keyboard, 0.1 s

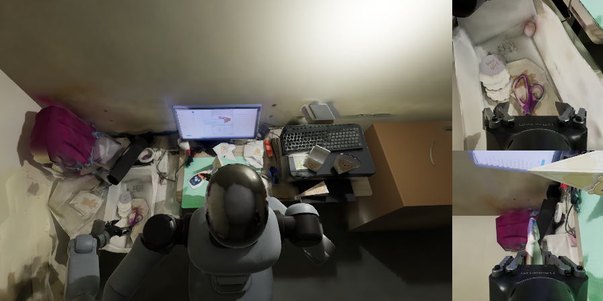R -124 1179 485, -94 6 33, 5 100 -2, 28. L -517 1286 269, 17 85 51, 95 -1 -30, 82. Camera 1406, 0 88 47, 100 0 0

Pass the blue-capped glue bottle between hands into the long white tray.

R> x16 L> d10 r26 w5 e2
